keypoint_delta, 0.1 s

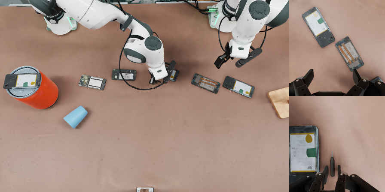R 47 1031 461, 7 100 -3, -38 0 -92, 25. L 385 882 484, 3 100 -4, -83 0 -55, 89. Camera 1047, -2 94 33, 100 2 0

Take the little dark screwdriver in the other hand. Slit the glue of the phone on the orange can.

R499491500499500497503500505 L500500500500500500500500500
